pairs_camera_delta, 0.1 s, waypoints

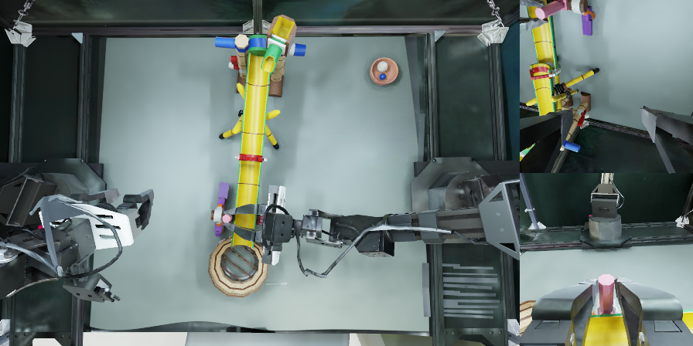R -62 93 698, -97 -8 25, 10 -99 8, 15. L -211 36 568, 28 -28 92, -96 0 29, 61. Camera 854, 0 -7 -100

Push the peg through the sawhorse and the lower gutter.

R: position x=+0 y=+0 z=+5 rotation rx=-0.6 ry=+0.3 rz=-0.3 grip=-15 | L: position x=+0 y=+0 z=+0 rotation rx=-0.1 ry=-0.1 rz=-0.4 grip=+1
